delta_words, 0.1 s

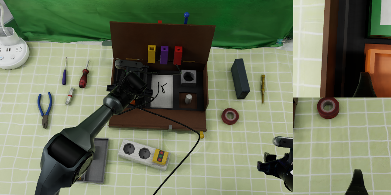R 354 852 213, 3 82 57, 100 1 -6, 47. L -60 965 464, -10 93 34, 99 13 -5, 46. Camera 1027, 0 91 42, 100 0 0

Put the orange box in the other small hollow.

R down 2 away 1 tipaway 0 open 1 L left 2 down 1 away 4 tipaway 1 close 7
